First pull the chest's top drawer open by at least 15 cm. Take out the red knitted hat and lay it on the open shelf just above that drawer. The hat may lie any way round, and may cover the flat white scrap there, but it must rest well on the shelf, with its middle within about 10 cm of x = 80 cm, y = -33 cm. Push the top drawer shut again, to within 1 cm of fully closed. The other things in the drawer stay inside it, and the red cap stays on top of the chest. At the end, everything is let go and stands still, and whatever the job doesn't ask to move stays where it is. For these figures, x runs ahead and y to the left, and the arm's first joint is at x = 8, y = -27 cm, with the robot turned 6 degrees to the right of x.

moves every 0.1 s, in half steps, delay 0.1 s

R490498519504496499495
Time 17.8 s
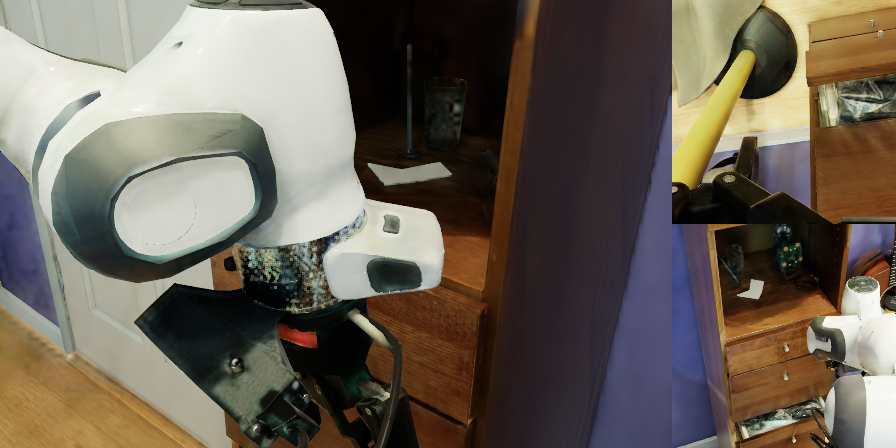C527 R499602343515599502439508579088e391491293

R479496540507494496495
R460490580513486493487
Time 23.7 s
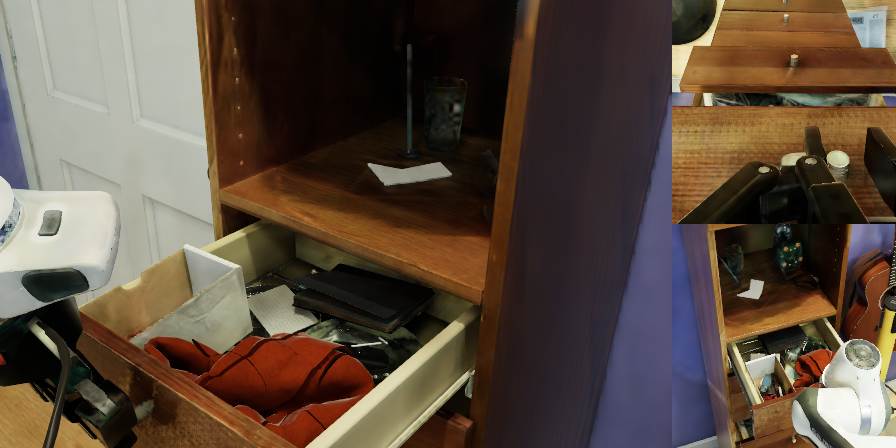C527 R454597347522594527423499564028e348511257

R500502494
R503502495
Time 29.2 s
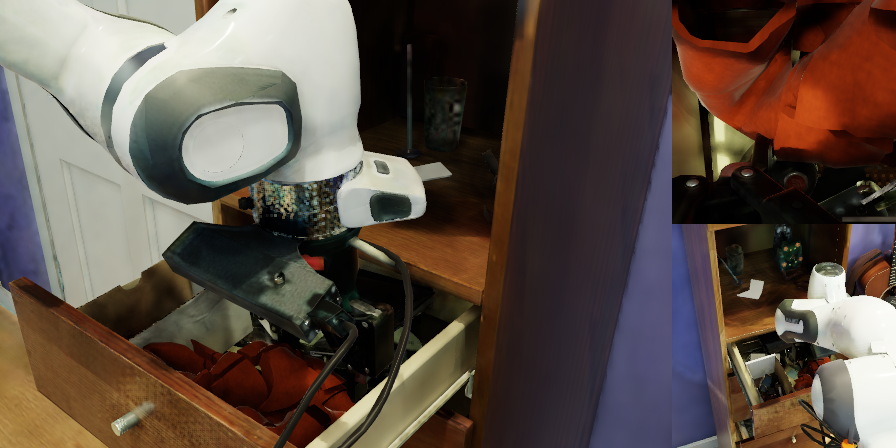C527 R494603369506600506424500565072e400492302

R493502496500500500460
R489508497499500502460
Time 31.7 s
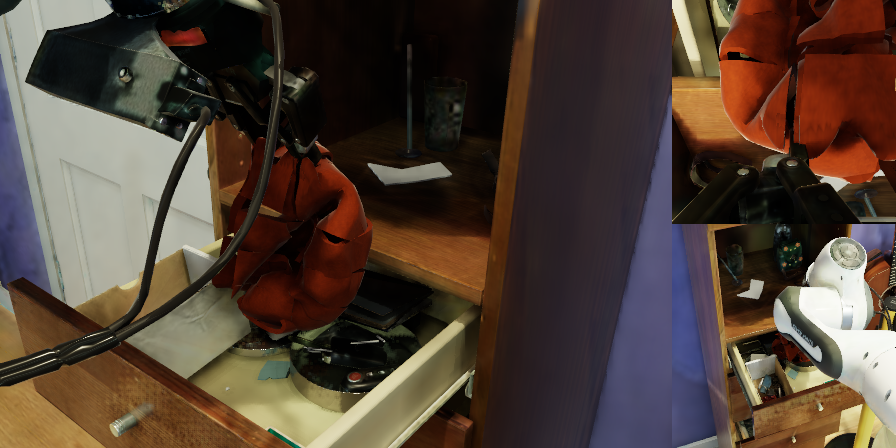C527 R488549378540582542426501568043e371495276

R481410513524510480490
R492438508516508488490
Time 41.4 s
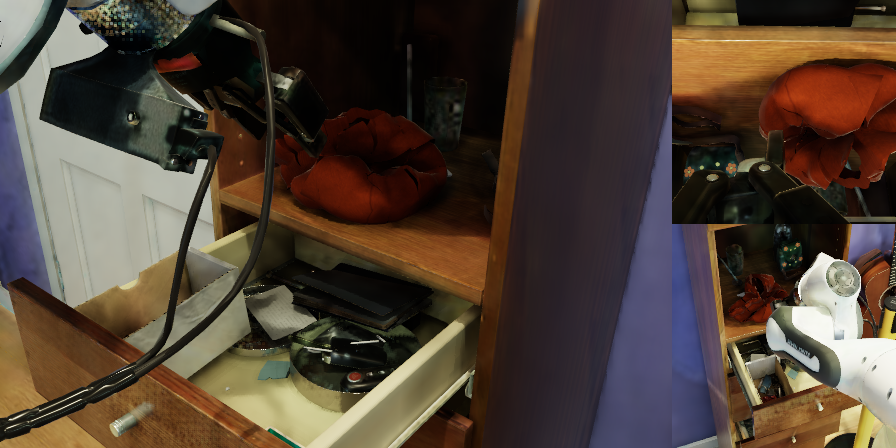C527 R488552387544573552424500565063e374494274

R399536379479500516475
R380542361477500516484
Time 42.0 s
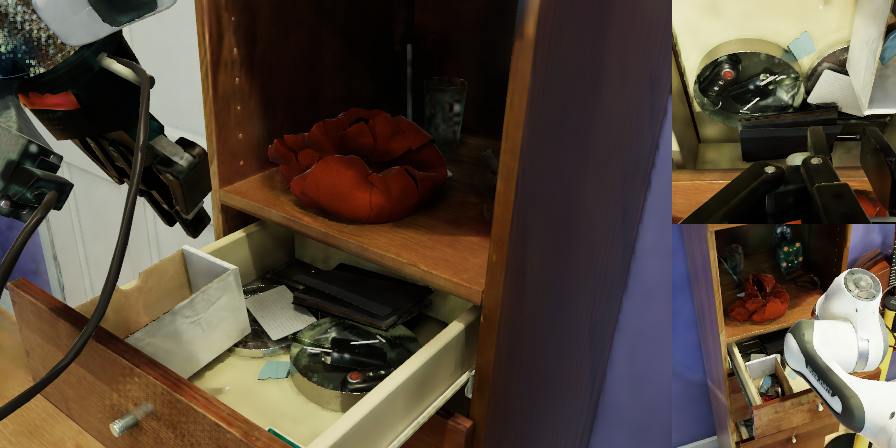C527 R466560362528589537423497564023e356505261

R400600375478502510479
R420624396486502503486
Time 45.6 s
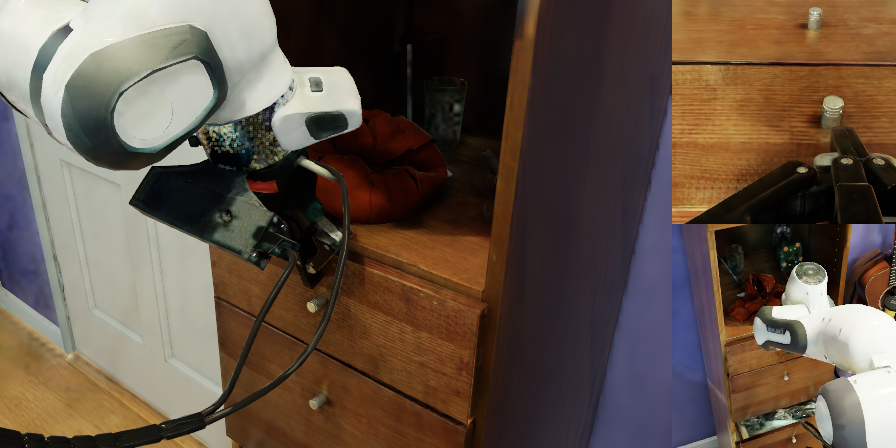C527 R492589391524593528424500565000e394491298

R481486474502500500526
R464476453500500500540
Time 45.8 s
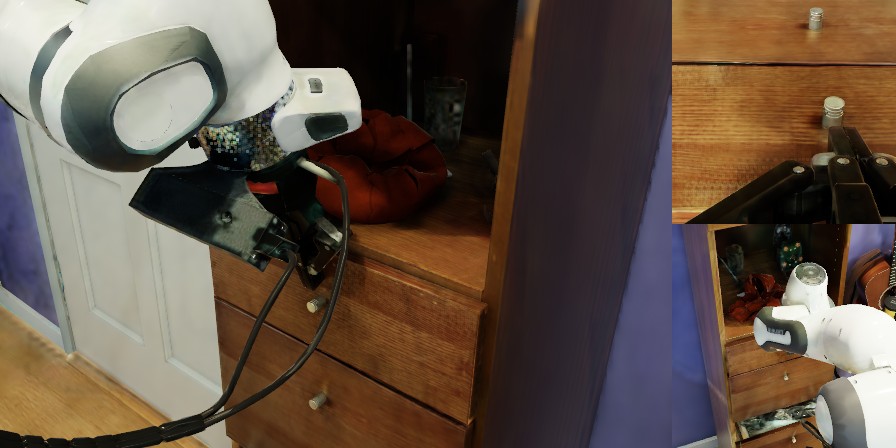C527 R492589391525593528424500565007e394491298

R445464436500498502540
R440464433500498502540
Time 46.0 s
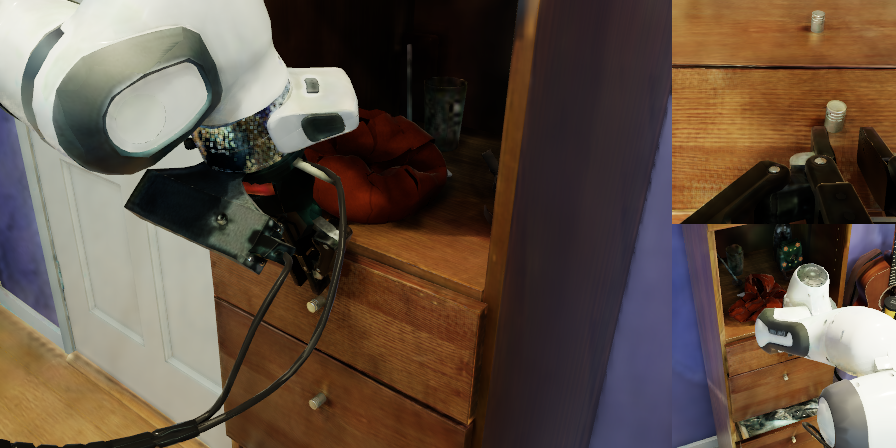C527 R491588389525593528424501565025e392491296

R440466435499498502540
R452478448497498503540
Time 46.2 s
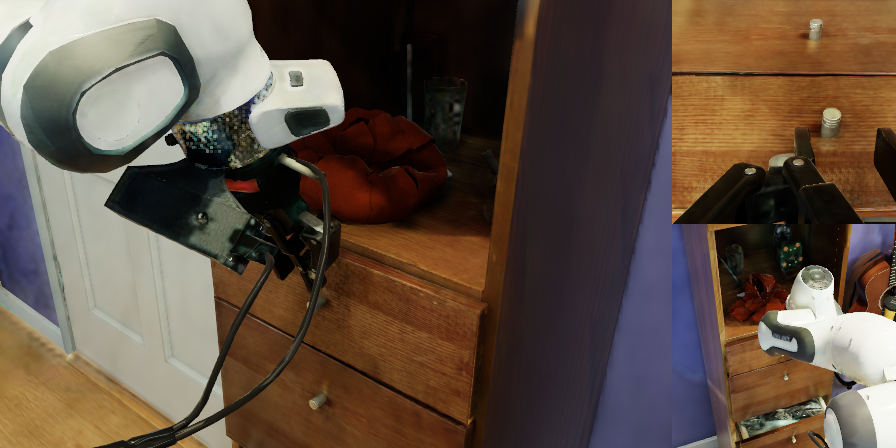C527 R489586386526592529424500565043e389491292

R465488459497500505540
R476496469495500505532
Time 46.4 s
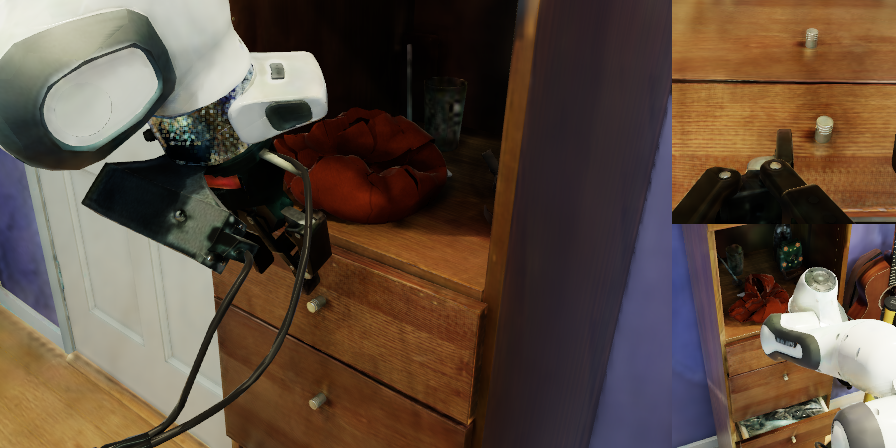C527 R486584384526592530424500565060e386491288

R483500475495500505524
R486500477495500505515
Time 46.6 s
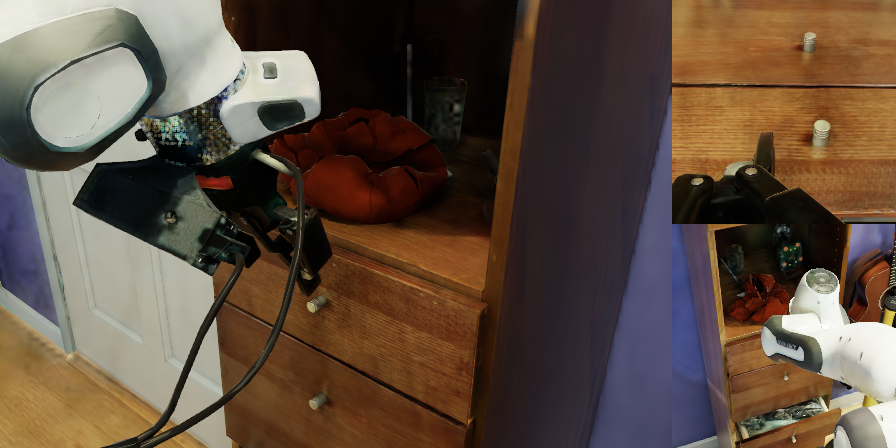C527 R485584383526592530424500565078e385491287

R486498479495500505506
R487496483
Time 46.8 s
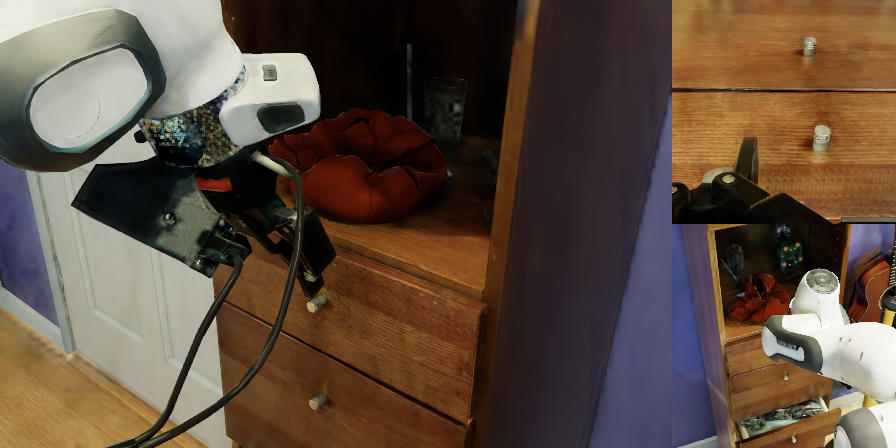C527 R485584382525592530424500565088e384491287

R491494488
R492496494
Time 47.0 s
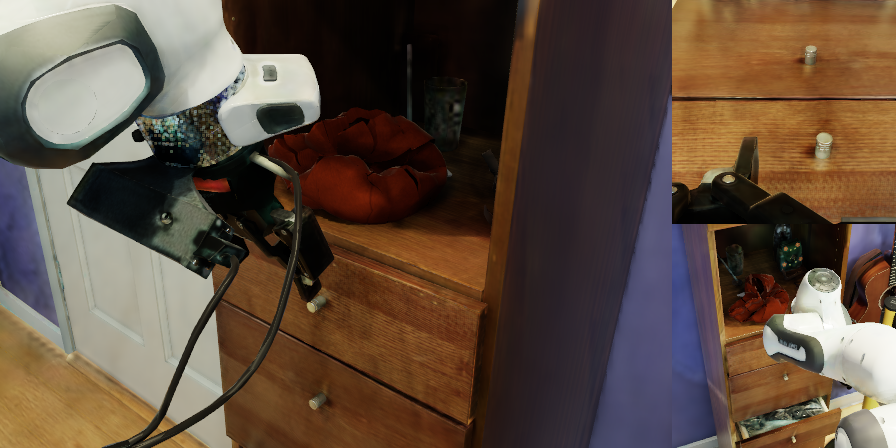C527 R484584381524593529424500565088e384491286

R496498499
hold
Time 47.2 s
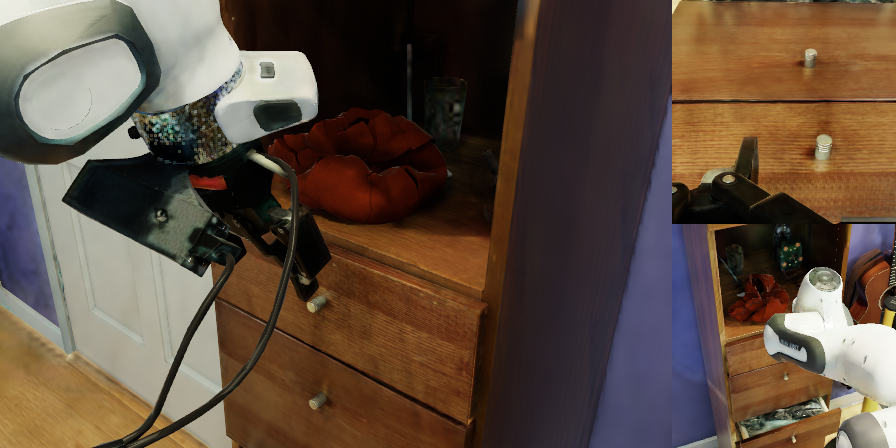C527 R483583380524593528424499565088e383491286

hold
hold
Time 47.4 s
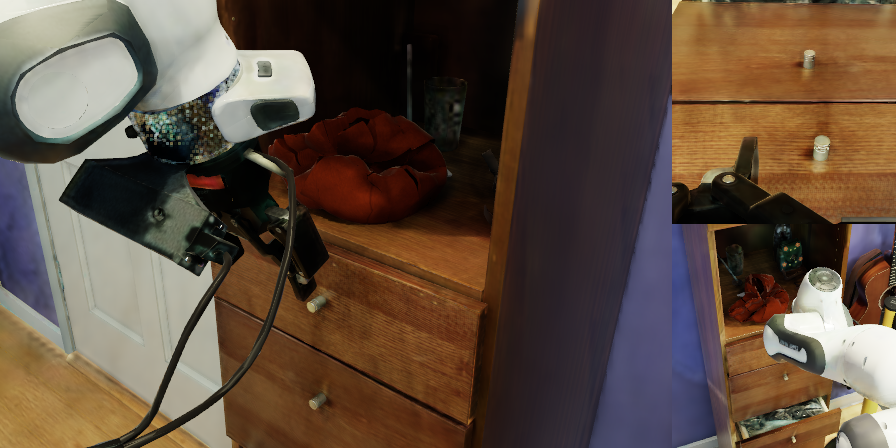C527 R483583380524593528424500565088e383491285

hold
R502502501
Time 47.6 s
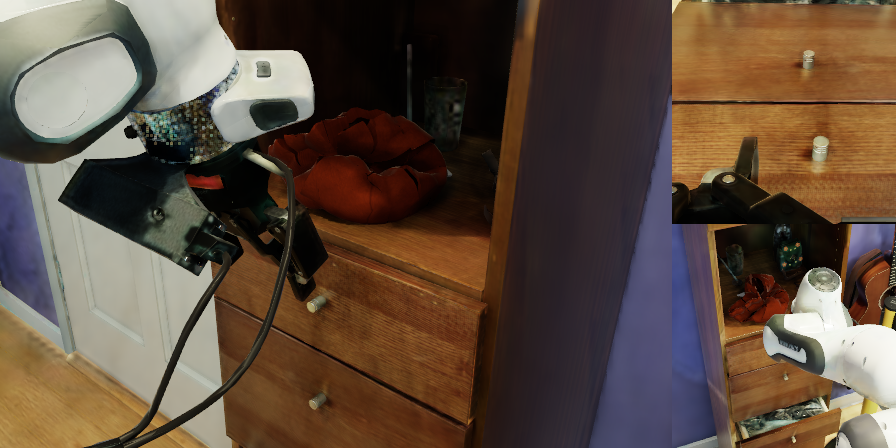C527 R483583380524593528424500565088e383491285

R502502501
R502502501
R502502501
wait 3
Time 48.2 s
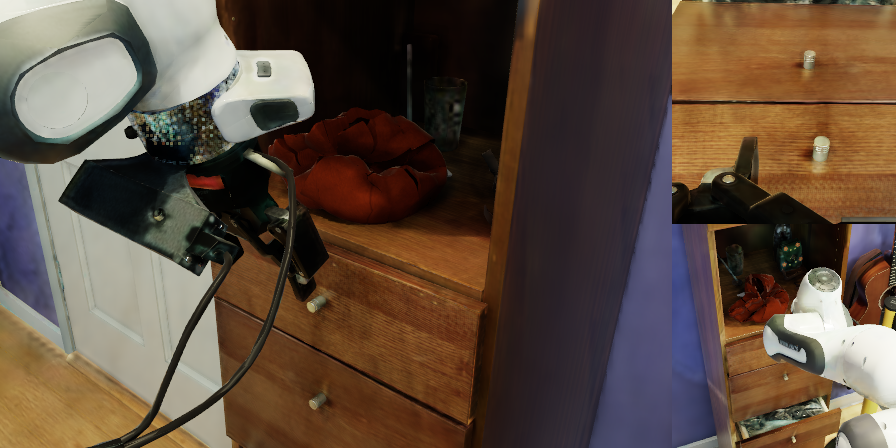C527 R483583380524593528424500565088e383491285

hold
hold
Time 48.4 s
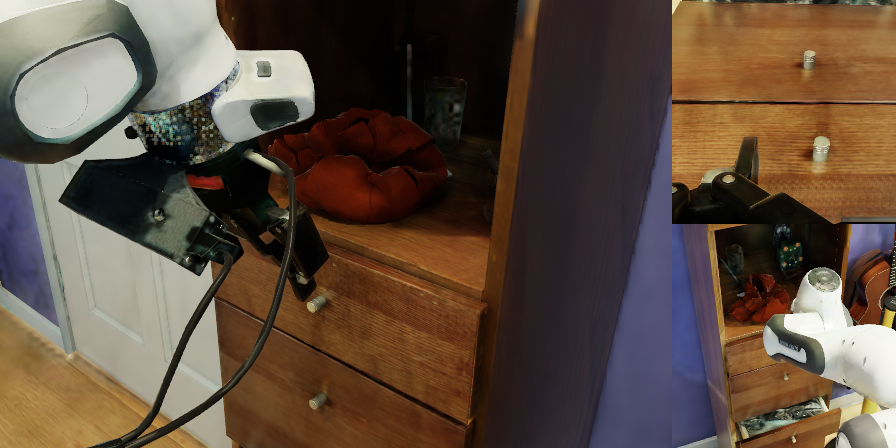C527 R483583380524593528424500565088e383491286

hold
hold
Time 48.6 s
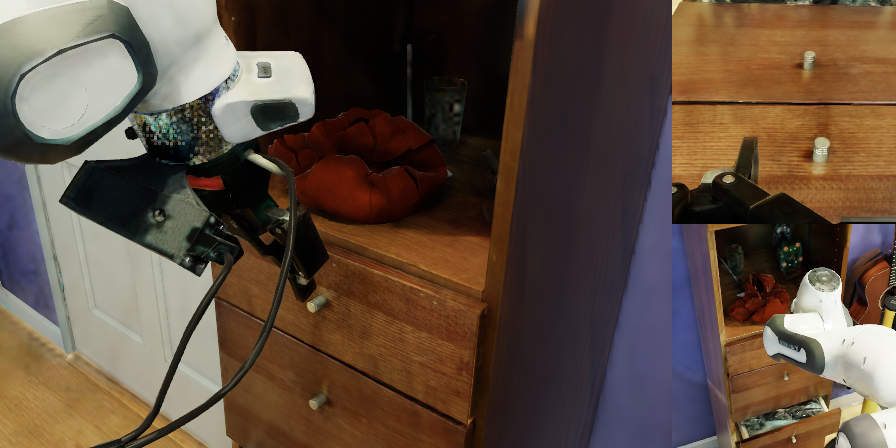C527 R483583380524593528424500565088e383491286

hold
R503498503
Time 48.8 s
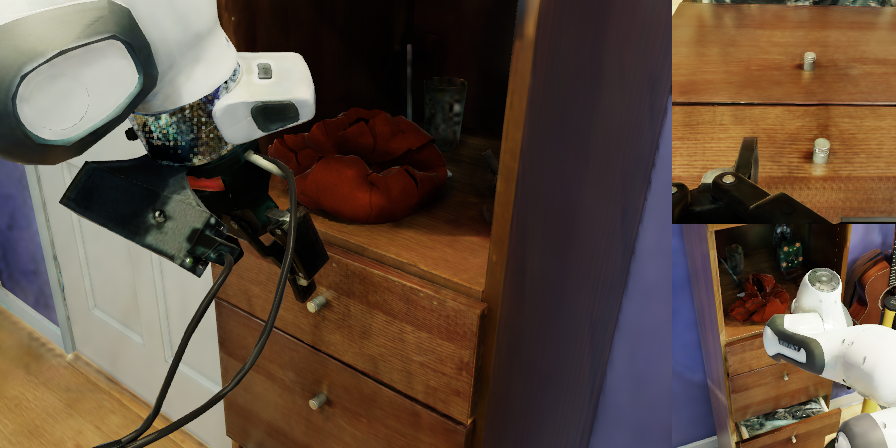C527 R483584380524593528424500565088e383491286

R503498503
R503498503
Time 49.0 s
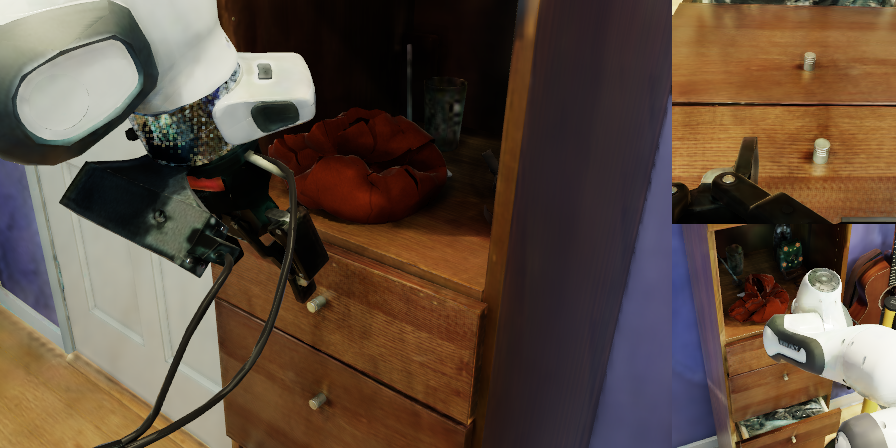C527 R483584380524593528424500565088e383491286

done
